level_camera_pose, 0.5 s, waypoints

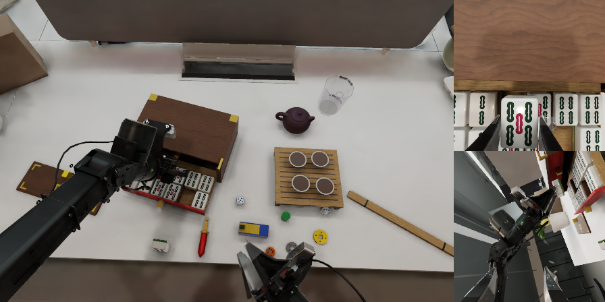R 38 578 64, -66 0 75, -29 93 -25, 43. L -150 656 278, 20 89 41, 96 -9 -28, 32. Camera 750, 0 90 44, 100 0 0
R510644266434500575471593475043 L463664320520589541596491472032

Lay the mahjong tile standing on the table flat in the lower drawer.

L461667321513588545596500471000
